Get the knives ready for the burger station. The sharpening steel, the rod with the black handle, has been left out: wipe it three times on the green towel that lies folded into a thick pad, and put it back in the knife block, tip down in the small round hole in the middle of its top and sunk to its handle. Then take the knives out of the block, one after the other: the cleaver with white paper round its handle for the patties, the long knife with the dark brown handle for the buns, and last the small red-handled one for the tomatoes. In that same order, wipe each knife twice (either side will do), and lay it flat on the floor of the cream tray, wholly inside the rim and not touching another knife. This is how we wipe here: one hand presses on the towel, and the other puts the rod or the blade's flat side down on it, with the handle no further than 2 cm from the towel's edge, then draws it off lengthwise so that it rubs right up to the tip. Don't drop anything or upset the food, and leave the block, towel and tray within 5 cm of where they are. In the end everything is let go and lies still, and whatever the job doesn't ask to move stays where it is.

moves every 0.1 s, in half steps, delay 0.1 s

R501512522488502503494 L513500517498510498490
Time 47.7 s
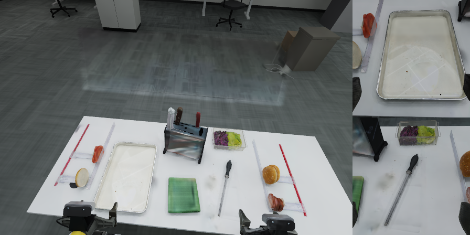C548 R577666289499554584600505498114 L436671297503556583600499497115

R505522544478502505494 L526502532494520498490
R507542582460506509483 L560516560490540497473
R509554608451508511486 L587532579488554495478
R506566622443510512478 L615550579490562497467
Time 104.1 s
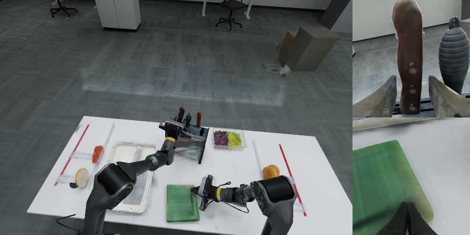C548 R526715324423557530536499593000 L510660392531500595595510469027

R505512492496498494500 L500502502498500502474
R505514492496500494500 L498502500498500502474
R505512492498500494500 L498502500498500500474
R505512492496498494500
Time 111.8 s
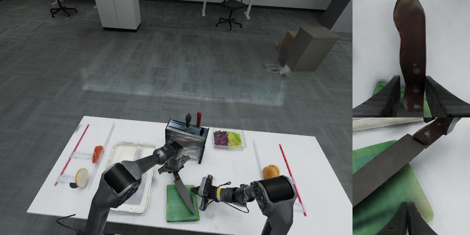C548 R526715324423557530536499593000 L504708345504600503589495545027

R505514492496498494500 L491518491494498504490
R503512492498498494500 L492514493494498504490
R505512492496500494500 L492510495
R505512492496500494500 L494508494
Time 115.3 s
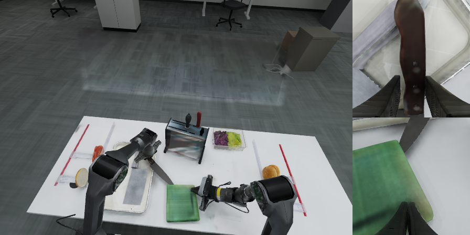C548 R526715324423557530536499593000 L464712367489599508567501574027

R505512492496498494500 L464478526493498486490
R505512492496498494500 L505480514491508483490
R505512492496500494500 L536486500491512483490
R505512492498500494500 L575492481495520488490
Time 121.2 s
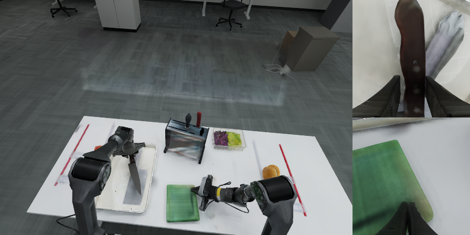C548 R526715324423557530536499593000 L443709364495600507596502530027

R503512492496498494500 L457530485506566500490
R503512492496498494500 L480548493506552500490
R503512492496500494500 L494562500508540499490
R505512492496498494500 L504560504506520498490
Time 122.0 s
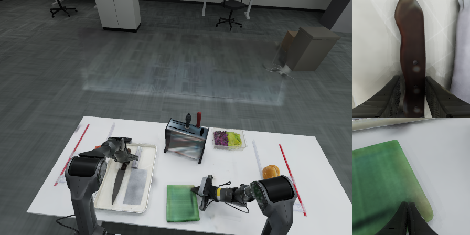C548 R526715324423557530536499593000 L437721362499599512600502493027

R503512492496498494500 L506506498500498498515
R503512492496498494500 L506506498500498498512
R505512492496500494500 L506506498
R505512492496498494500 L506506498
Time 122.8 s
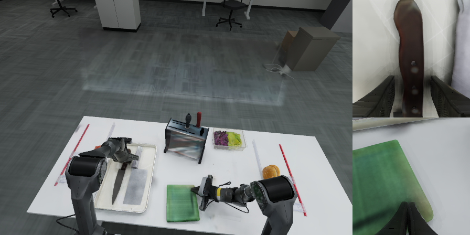C548 R526715324423557530536499593000 L437721363499599512600502494039

R503512492496498494500
R503512492496498494500
R503512492496498494500
R503512492496498494500
R503512492498498494500
R505512492498498494500
R503512492496498494500 L500476500
R503512492496498494500 L500450500
R503512492496500494500 L522420503510504493500
R503512492496498494500 L545396511521506489500
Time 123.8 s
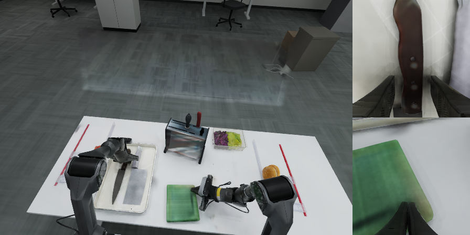C548 R526715324423557530536499593000 L438718361500599511600501494039

R503512492496498494500 L586394523541512481500
R503512492496498494500 L620404523553516475500
R505512492498498494500 L642414521560518472500
R505512492498498494500 L646416525566516470500
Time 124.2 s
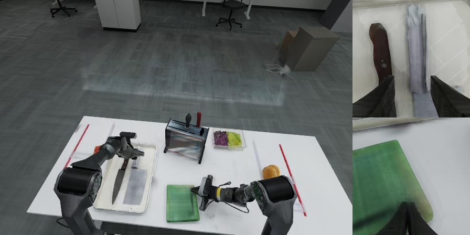C548 R526715324423557530536499593000 L454703364513593534599491485039

R503512492496498494500 L644410525568514470505
R503512492496500494500 L640404523568512472505
R503512492496500494500 L635396518568510474505
R505512492496498494500 L633390514567506476500
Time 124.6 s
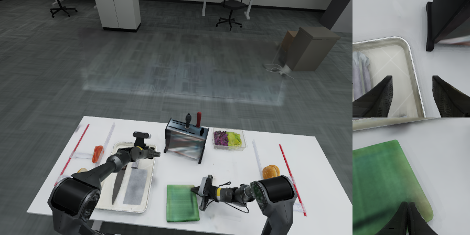C548 R526715324423557530536499593000 L475693366528576558595484474044

R503512492496498494500 L629384510567504478500
R503512492496498494500 L625380508567502482500
R505512492496498494500 L623380508565496484500
R503512492498498494500 L625382510563492486500
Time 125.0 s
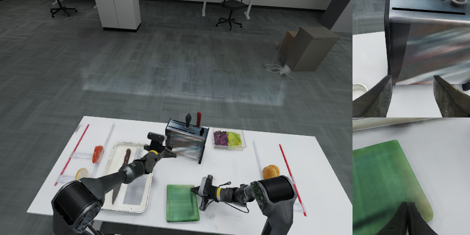C548 R526715324423557530536499593000 L500675367539544581592485464046

R503512492498498494500 L627396518561488488500
R503512492496498494500 L628408522560484490500
R503512492496498494500 L606432523550484493500
R505512492496500494500 L584452523540486493500
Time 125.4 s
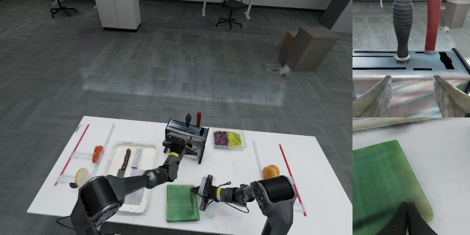C548 R526715324423557530536499593000 L519664370536518591593491465046

R505512492496498494500 L545468515524490496500
R503512492496498494500 L521476509514494497500
R503512492496500494500 L506480504506498498500
R503512492498498494500 L504480504
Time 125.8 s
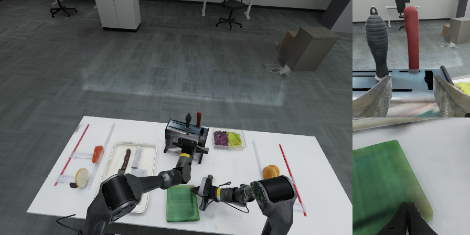C548 R526715324423557530536499593000 L527662372531507595595494469046

R505512492498498494500 L506482502
R503512492496498494500 L506482502
R503512492496498494500 L504486502
R503512492496500494500 L502490500
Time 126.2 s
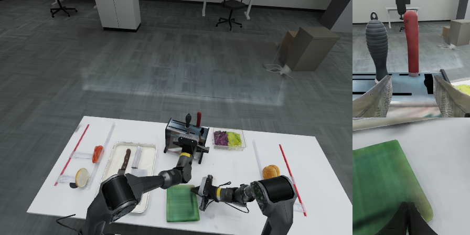C548 R526715324423557530536499593000 L527660372531506595595494469046

R503512492496498494500 L500494500
R503512492496498494500
R503512492496498494500
R503512492498498494500
R503512492498498494500
R503512492496498494500 L509496523500500500490
R503512492496498494500 L515494545498500500490
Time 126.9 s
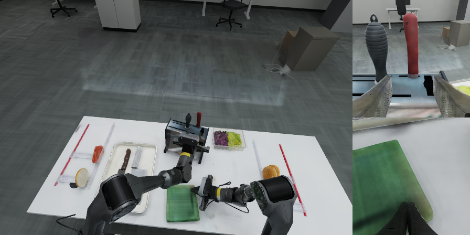C548 R526715324423557530536499593000 L527659372531505595595494469044

R503512492496498494500 L524498569498502502487
R503512492498498494500 L523512585494502504492
R505512492498498494500 L521518579494502504494
R505512492496498494500 L518520567494502504500
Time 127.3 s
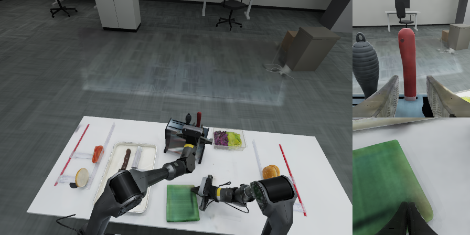C548 R526715324423557530536499593000 L532657382532504595595493468030

R503512492496498494500 L511518539494502502495
R503512492496500494500 L503518520
R503512492496500494500 L501518510
R503512492496498494500 L500518506
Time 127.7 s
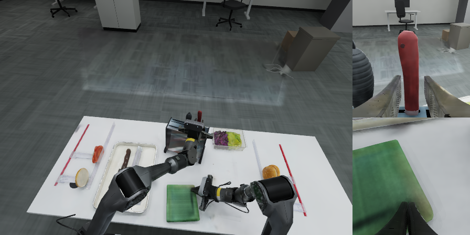C548 R526715324423557530536499593000 L533657388532504595595494468025

R503514492496498494500 L500518506
R503512492496498494500 L500518506
R503512492498498494500 L500518506496500502476
R503512492496500494500 L500514504496500502476
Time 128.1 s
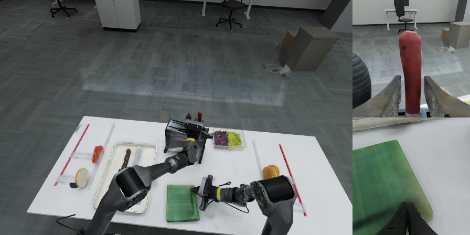C548 R526715324423557530536499593000 L534658389533506594594494468023

R503512492496498494500 L500506502498500500481
R503512492496498494500 L500506500498500500482
R503512492496498494500 L498506500500500500482
R503512492496498494500 L498506500
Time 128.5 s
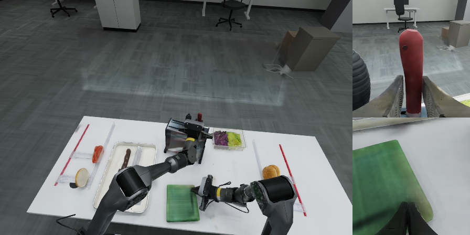C548 R526715324423557530536499593000 L534658389533506594594494468020

R503512492498498494500 L500506500
R505512492498498494500 L498504500
R503512492496498494500 L498504500
R503512492496498494500 L500504500
R505512492496500494500 L500504500
R505512492496498494500 L500504500
R503514492496498494500
R503512492496500494500
R503512492498498494500
R503512492496498494500
R503512492496498494500
R503512492496498494500
R503512492496498494500 L498488500
R503512492496498494500 L496474500
R503512492498498494500 L494446500
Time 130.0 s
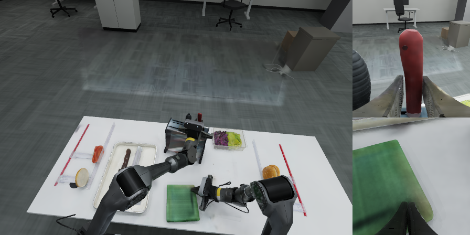C548 R526715324423557530536499593000 L534658389533506594594494468020

R503512492498498494500 L490418501
R503512492496498494500 L488392499
R503512492496498494500 L486366497504500496490
R503512492496500494500 L486348495508500494490
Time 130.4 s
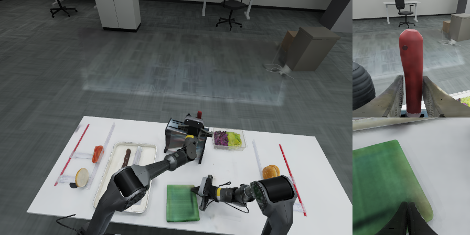C548 R526715324423557530536499593000 L533655390532511594595496468020

R505512492496498494500 L486346495508500494490
R503512492496498494500 L483352491509500491490
R503512492496500494500 L483354487509500491490
R503512492498498494500 L481364479513500491490
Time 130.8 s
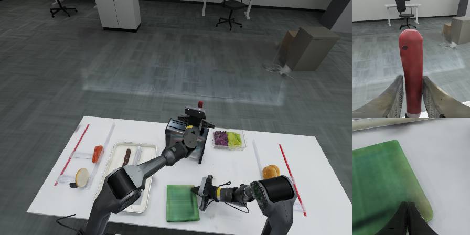C548 R526715324423557530536499593000 L532639390531510594595496469020

R505512492498498494500 L478370473517502491490
R503512492496498494500 L483398477515502491490
R503512492496498494500 L489420483511502491490
R503512492496500494500 L491436487510502493490
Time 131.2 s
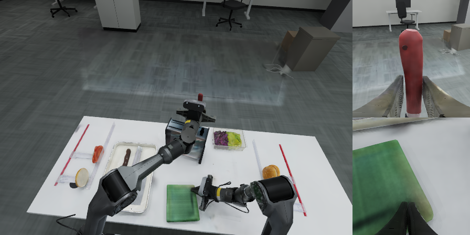C548 R526715324423557530536499593000 L530629389531506595595495469020

R503512492496498494500 L493440486510502493490
R503512492496498494500 L493442486508502494490
R503512492496498494500 L491442487508502494490
R503512492498498494500 L493448488508502494490
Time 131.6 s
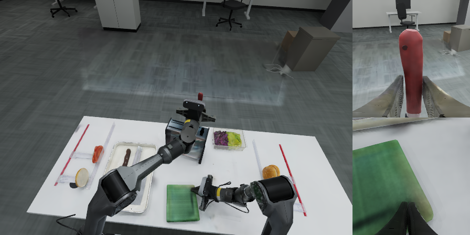C548 R526715324423557530536499593000 L530627388531505595595495469020

R503512492498498494500 L496466492506500496490
R503512492496498494500 L500486496
R503512492496498494500
R503512492496498494500
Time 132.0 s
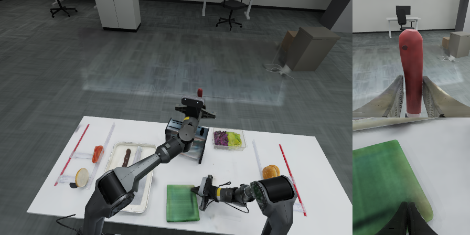C548 R526715324423557530536499593000 L529621387532502595595494469020

R503512492496498494500
R503512492498498494500
R505512492498498494500 L493500482495506490490
R503512492496498494500 L486500463491512483490
R503512492496498494500 L468514442482518471490
R503512492496500494500 L460528430476524463490
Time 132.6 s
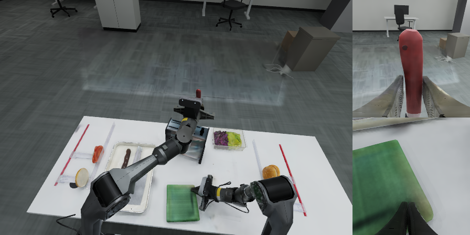C548 R526715324423557530536499593000 L527620384534502594593488466020

R503512492498498494500 L452560435466526462490
R503512492496498494500 L446584445458526465490
R503512492496498494500 L449616459446522473490
R503512492496498494500 L454638465439520480490
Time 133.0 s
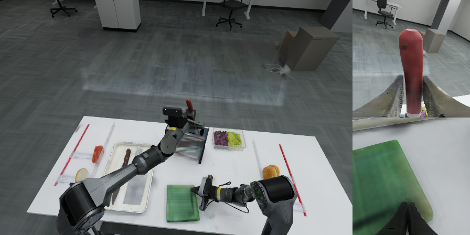C548 R526715324423557530536499593000 L519628373548510587583463458020

R503512492498498494500 L460650468431516488490
R503512492498498494500 L464658470427512493490
R503512492496498494500 L470654468426506501490
R503512492496498494500 L472648466424500505490
